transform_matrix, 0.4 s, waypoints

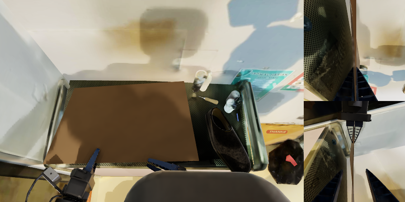R 204 22 119, 41 91 1, 19 -9 98, 50. L 231 195 127, 94 -21 -29, 27 -10 96, 3. Camera 136 19 784, 39 1 -92, 2 -100 0
right matrix: -0.894 0.188 0.407 0.204 0.397 -0.089 0.913 0.022 0.209 0.978 0.005 0.119; gripper: 0.050
left matrix: 0.229 0.269 0.935 0.231 0.973 -0.104 -0.208 0.195 0.041 0.957 -0.286 0.127; gripper: 0.003

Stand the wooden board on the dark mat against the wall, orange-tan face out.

right matrix: -0.772 0.207 0.601 0.229 0.594 -0.099 0.798 0.028 0.225 0.973 -0.046 0.108; gripper: 0.031
left matrix: 0.229 0.268 0.936 0.231 0.973 -0.102 -0.208 0.195 0.040 0.958 -0.284 0.127; gripper: 0.000
